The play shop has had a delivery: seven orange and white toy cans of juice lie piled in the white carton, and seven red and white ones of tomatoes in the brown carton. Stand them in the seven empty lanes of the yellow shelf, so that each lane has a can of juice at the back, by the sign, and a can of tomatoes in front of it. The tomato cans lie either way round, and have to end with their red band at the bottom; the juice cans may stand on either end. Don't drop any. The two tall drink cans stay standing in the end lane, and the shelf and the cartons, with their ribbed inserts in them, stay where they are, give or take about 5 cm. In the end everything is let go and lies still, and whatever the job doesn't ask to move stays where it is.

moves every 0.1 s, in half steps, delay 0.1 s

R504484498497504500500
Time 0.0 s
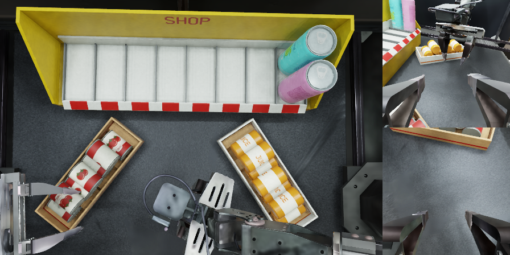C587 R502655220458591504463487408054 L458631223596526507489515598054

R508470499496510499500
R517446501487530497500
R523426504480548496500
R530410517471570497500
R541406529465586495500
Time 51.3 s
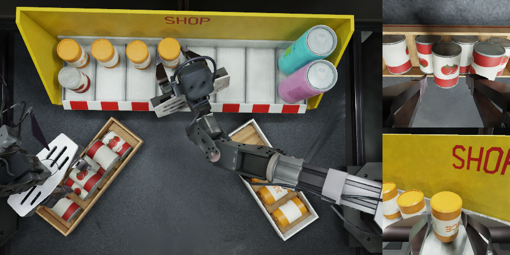C587 R494643298461525588408499460041 L448655233521596483438500422048

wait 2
R500506500498500499490 L500512500
R497514500498500496490 L502526501
R500524500 L503536500
R500530500498500493490 L502542501
R498524499 L500536500
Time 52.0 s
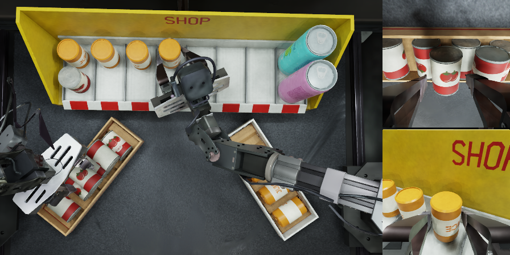C587 R495645298461526588408500460041 L449661233521596483438500422048

R500518500 L498528499
R498512499498500496514 L498516499499500502500
R499508502500500497508 L500510500
R498506499 L500506500499498502480
R497502497 L500502500500498500480
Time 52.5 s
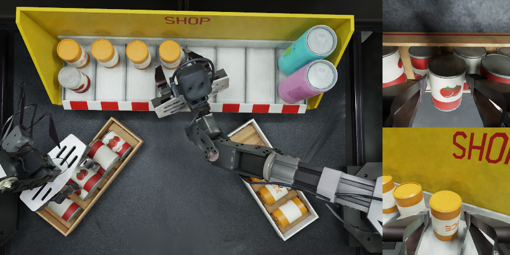C587 R495646298462527588408500460049 L448665233520597483438499422041

R498494480498498499500 L498500499500500500487
R500486463500496500500 L497500497499500502488
R508476437498498499500 L501480498500500500489
R517464418497500500500 L504458501501500498489
R544466401481518505500 L507430501503506503490
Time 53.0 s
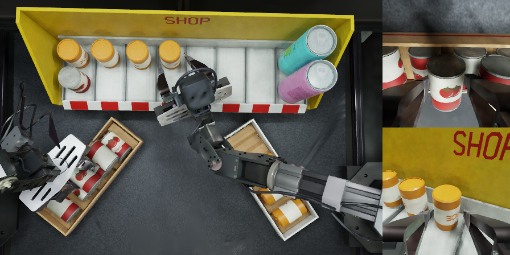C587 R497645290462529588408501460049 L447663233518597482438498422040

R569474396467534509500 L510408503506510505490
R585484401446554515500 L517404527522526524490
R593494408431566520500 L526404550535540539490
R595502420421572526500 L536420579554550550490
R594508425417574527500 L543434601570552553490
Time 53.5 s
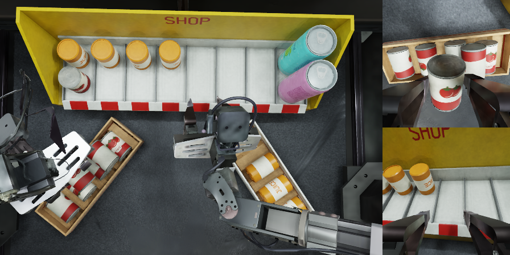C587 R516643270494561579402483505049 L450646240493600499423494436040

R591516422416570529500 L549446613582552548490
R594522422415568530500 L553450617590552542490
R586518418415564536500 L549454619594552531490
R580518413416562542500 L548456621597556524490
R569514411423556542500 L540456617598556514490
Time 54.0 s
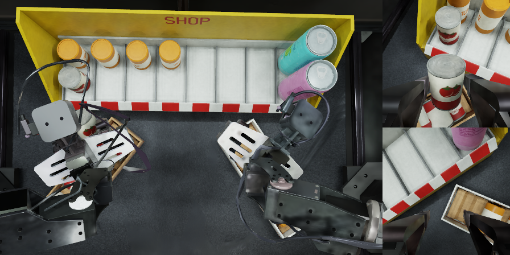C587 R537647253503596527425485564049 L458639266476572565405497468040

R562512413427548541500 L537456612594558509490
R542518428446532530500 L529462587574550505490
R525522448464520525500 L521470565556540502490
R508554465480508512500 L510492537531522500490
R500580482490502502500 L507512516516512500490
